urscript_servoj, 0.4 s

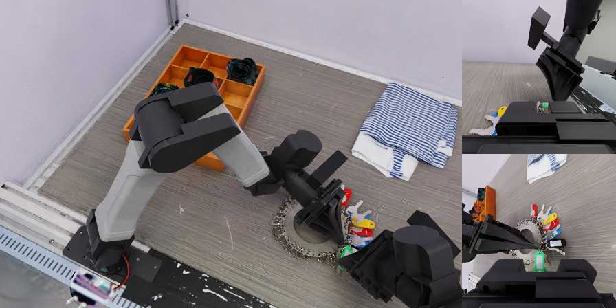R joints 43 47 22 -22 4 58, 155 -125 55, 54 41 -74, -12 -83 -55, 18. L joints -44 121 56 41 66 13, 210 -104 36, -37 -92 -16, -93 34 16, 0. Camera -126 -3 719, 53 22 -82, 40 -92 1
servoj([0.7516, 0.8210, 0.3806, -0.3884, 0.0656, 1.0198]) # right
rq_move(193) # right
servoj([-0.7599, 2.1190, 0.9759, 0.7232, 1.1587, 0.2242]) # left
rq_move(255) # left

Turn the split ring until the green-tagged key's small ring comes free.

rq_move(255) # right
servoj([-0.7501, 2.1130, 0.9639, 0.7193, 1.1670, 0.2250]) # left
